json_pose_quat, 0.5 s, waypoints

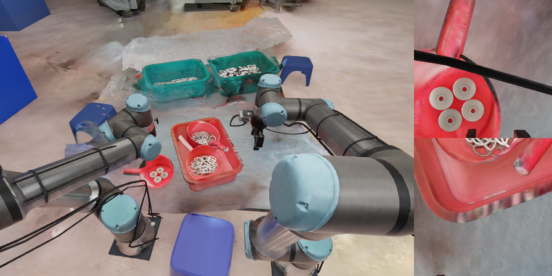R 399 -148 352, 1 0 -100, 100 9 1, 88. L 328 321 306, 15 7 -99, 88 45 17, 35. Camera -264 -16 1024, 70 9 -71, 13 -99 0
{"right": {"position": [0.399, -0.148, 0.352], "rotation": [0.004, 0.675, 0.738, 0.006], "gripper": 0.088}, "left": {"position": [0.328, 0.321, 0.306], "rotation": [0.045, 0.518, 0.851, 0.070], "gripper": 0.035}}

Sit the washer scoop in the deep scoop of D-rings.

{"right": {"position": [0.399, -0.147, 0.352]}, "left": {"position": [0.337, 0.330, 0.238], "rotation": [0.047, 0.525, 0.846, 0.075], "gripper": 0.036}}
